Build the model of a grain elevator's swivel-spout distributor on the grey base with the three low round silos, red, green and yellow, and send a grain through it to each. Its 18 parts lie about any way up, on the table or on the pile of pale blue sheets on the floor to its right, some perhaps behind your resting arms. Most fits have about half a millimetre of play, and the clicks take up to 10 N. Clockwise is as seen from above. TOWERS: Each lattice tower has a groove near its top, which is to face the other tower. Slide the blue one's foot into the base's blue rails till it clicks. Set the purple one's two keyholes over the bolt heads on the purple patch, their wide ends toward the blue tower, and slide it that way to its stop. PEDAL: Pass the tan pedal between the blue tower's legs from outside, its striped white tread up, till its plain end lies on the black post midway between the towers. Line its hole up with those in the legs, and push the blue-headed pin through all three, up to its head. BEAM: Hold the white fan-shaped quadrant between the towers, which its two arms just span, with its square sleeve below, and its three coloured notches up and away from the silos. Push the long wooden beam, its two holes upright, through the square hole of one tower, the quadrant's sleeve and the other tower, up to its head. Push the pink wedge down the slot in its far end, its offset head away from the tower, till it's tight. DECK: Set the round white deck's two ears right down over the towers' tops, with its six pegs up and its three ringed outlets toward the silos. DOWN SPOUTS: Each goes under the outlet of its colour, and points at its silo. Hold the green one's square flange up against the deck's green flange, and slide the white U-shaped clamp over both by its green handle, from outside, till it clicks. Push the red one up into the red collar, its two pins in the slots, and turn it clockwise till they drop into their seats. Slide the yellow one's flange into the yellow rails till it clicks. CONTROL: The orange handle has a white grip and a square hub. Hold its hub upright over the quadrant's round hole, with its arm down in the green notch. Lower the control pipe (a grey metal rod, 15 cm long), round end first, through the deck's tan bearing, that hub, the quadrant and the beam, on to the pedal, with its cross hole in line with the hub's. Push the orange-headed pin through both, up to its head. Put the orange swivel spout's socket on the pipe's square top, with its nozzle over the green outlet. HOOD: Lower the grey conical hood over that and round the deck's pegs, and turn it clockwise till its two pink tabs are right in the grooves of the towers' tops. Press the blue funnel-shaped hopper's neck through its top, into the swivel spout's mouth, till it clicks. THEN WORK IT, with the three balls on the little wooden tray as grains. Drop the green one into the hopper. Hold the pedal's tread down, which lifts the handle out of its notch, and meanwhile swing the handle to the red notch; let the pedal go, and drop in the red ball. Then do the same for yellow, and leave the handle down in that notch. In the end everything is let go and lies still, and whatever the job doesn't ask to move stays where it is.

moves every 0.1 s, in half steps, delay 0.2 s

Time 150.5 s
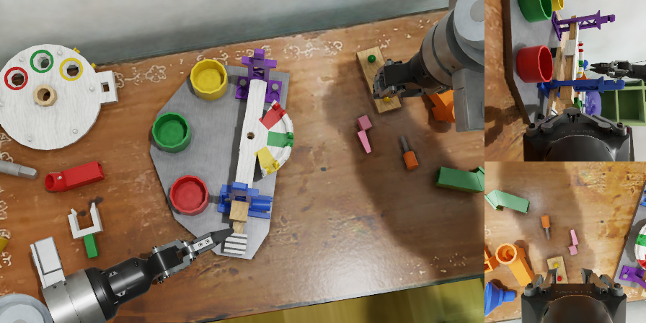C577 R546694317487598512401488487039e597575243 L492698272586525544525403507000e367628193

R481504483508482498500e480462501
R488500493508486496500
R488500499506488498500
R482502499504488500500
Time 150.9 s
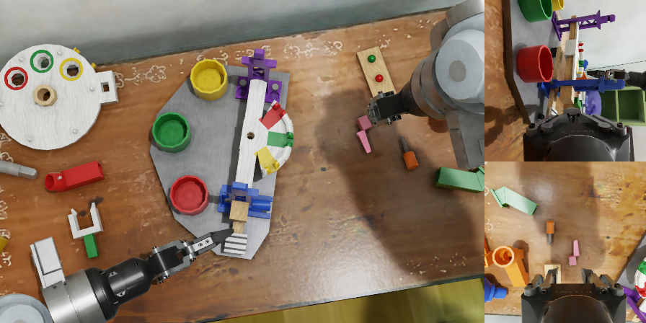C577 R545697312490598516404495471039e597571241 L492698272586525544525403507000e367628193

R484502501504492500500e472474509
R484502499504492500500e466468510
R488498501506492498500
R488498503506492498500
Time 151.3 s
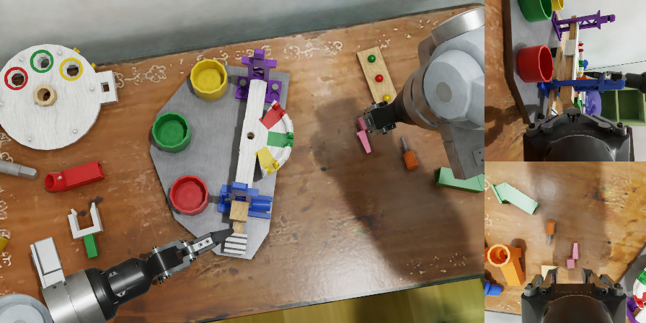C577 R544699311491598518407498464039e595569242 L492698272586525544525403507000e367628193

R486496501502494500500e478480505
R488494505e480482505
R494490508
R494490510
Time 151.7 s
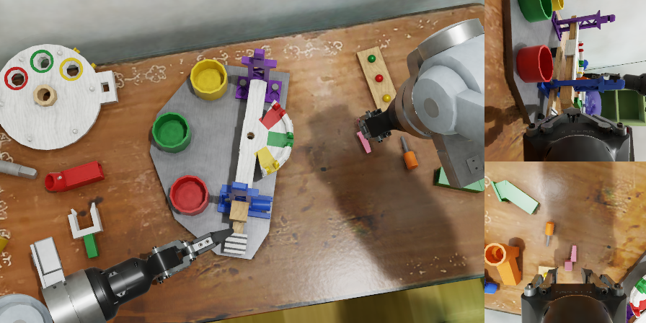C577 R543701310492598519408500460039e591566244 L492698272586525544525403507000e367628193

R490488510
R490488510
R490488508
R490490508
R490490508
R490490508
R490490508
R490490508
R492492508
R494494504
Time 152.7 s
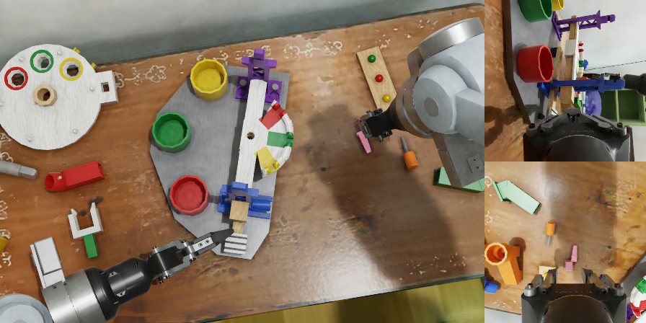C577 R543700310492598519408500460039e590565244 L492698272586525544525403507000e367628193

R496498502
R496498502
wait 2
R496522504
R496542506
R498548502500500498500
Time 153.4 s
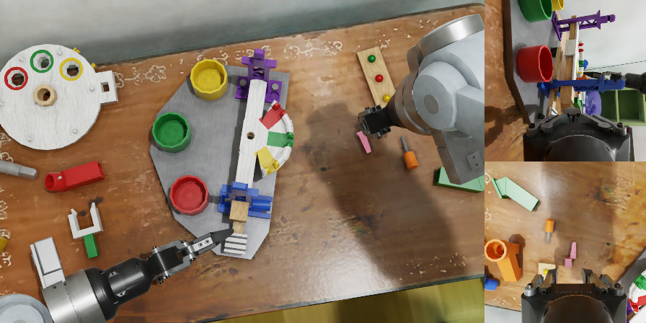C577 R542700312491598520408500460039e589566244 L492698272586525544525403507000e367628193

R500540502
R500534504
R502528504e479506513
R500524502e477500511
